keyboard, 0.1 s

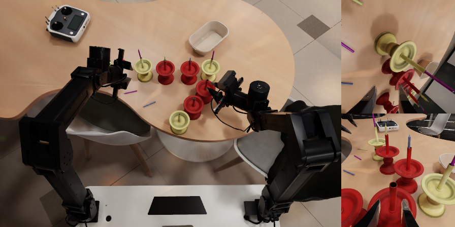R 145 797 467, -75 28 60, 64 4 77, 26. L -159 775 514, 40 75 52, 22 -63 74, 28. Camera 902, -1 91 41, 100 1 0

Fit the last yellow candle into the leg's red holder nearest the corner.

R> r1 z2 L> a9 f6 w2 k3 q3 l1
